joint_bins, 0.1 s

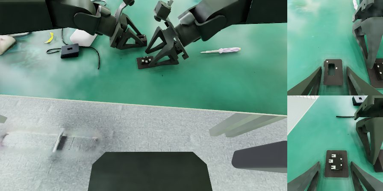R joints -92 33 110 -93 -76 38 13, 506 4 24, -15 79 -59, 98 18 0, 54. L joints 86 -38 -103 87 79 -30 -16, 592 42 19, 14 -82 -55, -99 -16 0, 44. Torso joints 200. Base. Camera 218 25 292, 50 1 -86, 0 -100 -1

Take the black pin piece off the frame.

128 128 128 128 127 127 128 126 130 128 128 128 132 127 125 114 128 128 128 128
